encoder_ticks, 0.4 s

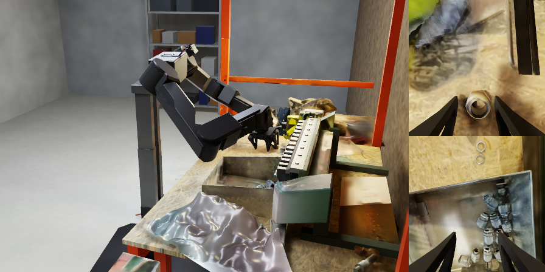R joints -52 37 59 -98 -64 18 87, 536 -135 186, 8 20 -98, 93 -36 0, 52. L joints 35 -47 -57 75 61 9 -42, 610 337 20, 46 -10 -88, -23 -97 -1, 46. Torso joints 37. Base. Camera 536 -1682 797, -15 93 -34, 99 16 0
1459,2474,2718,928,1318,2256,3036,52,2445,1516,1394,2901,2747,2152,1568,46,37,0,0,2048

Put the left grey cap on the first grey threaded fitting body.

1459,2474,2718,928,1318,2256,3036,52,2447,1516,1395,2902,2747,2150,1565,0,37,0,0,2048
